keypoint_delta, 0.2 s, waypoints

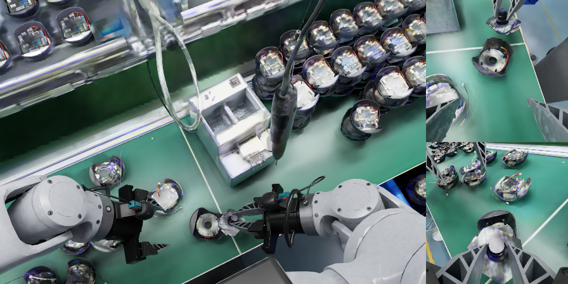R 48 726 100, -82 57 4, 25 29 92, 20. L -107 709 80, 55 83 2, 24 -13 -96, 72. Camera 802, 0 94 35, 100 0 0

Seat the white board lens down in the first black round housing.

R494502505493485507488486482 L489506491529480521520483509
